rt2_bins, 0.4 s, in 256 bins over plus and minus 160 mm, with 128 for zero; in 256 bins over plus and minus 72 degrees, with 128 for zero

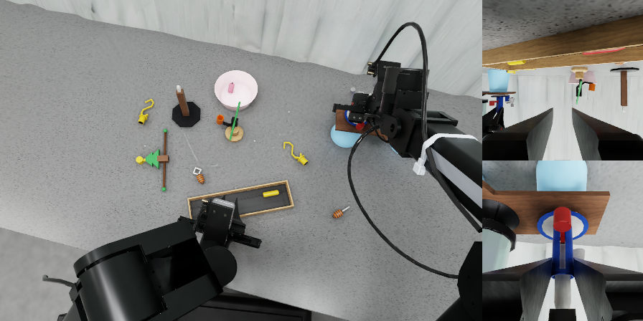R 527 -235 145, 64 -2 -77, 3 100 0, 22. L 288 43 88, 92 -16 -35, 17 99 -1, 24. Camera 133 12 743, 36 2 -93, 11 -99 2

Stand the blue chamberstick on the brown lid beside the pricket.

0 128 128 127 128 128 128 243 128 128 128 128 128 128 184
